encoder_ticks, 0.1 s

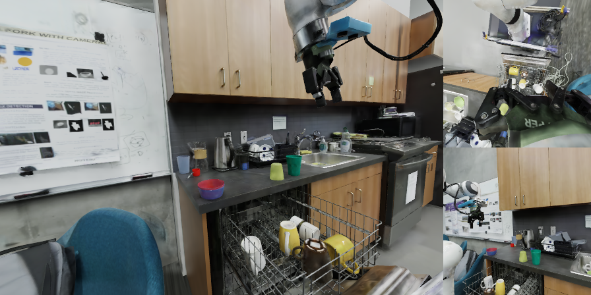R joints 7 -35 18 -128 3 82 13, 279 143 345, -16 -20 -97, -15 97 -17, 89. Camera -17 604 292, 92 -37 -11, -38 -92 -6
2125,1650,2255,589,2085,2984,2193,89

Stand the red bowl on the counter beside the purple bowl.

2124,1665,2261,601,2085,2987,2198,49
